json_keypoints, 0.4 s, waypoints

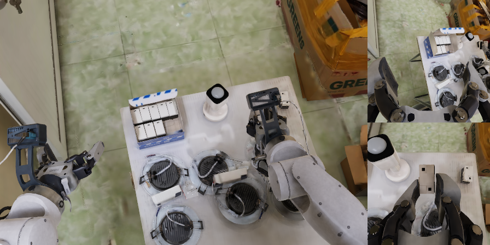R 536 -211 103, 85 6 -53, 9 -100 3, 23. L 448 199 268, 79 -32 -52, -13 -92 37, 107. Camera 130 34 1128, 37 -5 -93, -15 -99 0
{"right": {"points": [434.4, -218.4, 166.6, 534.0, -189.6, 102.5, 538.0, -232.2, 103.8]}, "left": {"points": [352.4, 237.0, 330.0, 439.7, 140.6, 291.2, 455.8, 257.4, 244.5]}}

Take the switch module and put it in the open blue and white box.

{"right": {"points": [393.4, -210.7, 170.3, 494.4, -153.2, 137.2, 506.5, -178.7, 142.4]}, "left": {"points": [369.1, 212.5, 341.1, 440.7, 108.4, 303.7, 443.7, 192.5, 234.4]}}
